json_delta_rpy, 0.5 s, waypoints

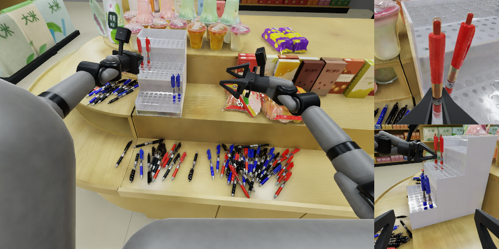R 624 -74 323, 38 93 0, 93 -38 -1, 89. L 745 243 328, 88 -39 -26, -41 -91 -2, 10. Base. Camera 65 59 661, 70 0 -72, 0 -100 0

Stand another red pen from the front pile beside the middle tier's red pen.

{"right": {"position": {"x": 0.0, "y": -0.2, "z": -0.2}, "rotation": {"roll": -0.1, "pitch": 0.4, "yaw": -0.2}}, "left": {"position": {"x": 0.0, "y": 0.0, "z": -2.0}, "rotation": {"roll": -0.4, "pitch": 0.3, "yaw": -0.6}, "grip": 0.00}}
